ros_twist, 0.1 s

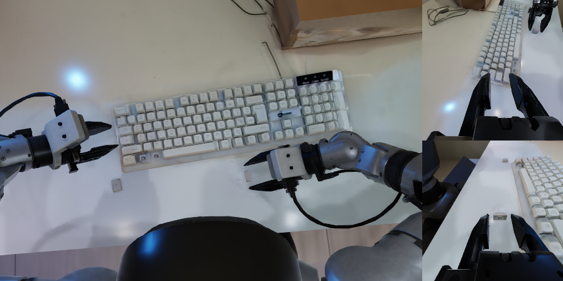R 160 -74 13, -13 86 -50, 99 14 -1, 38. L 241 177 65, 26 -77 -58, -95 -32 1, 32. Camera 105 7 689, 19 -1 -98, -7 -100 0

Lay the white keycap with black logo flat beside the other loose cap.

right_twist: {linear: {x: 0.004, y: 0.003, z: 0.010}, angular: {x: -0.42, y: -0.10, z: 0.00}}
right_gripper: {position: 0.039}
left_twist: {linear: {x: 0.000, y: 0.000, z: 0.000}, angular: {x: 0.00, y: 0.00, z: 0.00}}
left_gripper: {position: 0.033}
